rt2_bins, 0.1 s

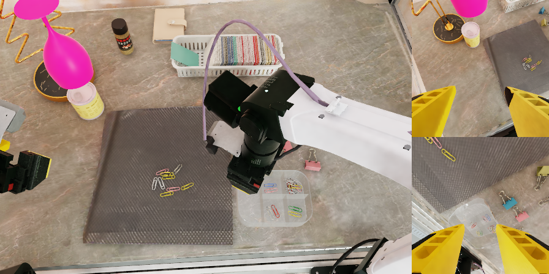R 208 -106 99, 1 0 -100, 84 -54 0, 50. L 235 304 166, 52 -25 -82, -42 -91 1, 79. Camera -21 -11 703, 45 -1 -89, -5 -100 -1

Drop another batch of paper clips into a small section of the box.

0 130 146 126 128 128 149 96 128 128 128 128 128 128 36
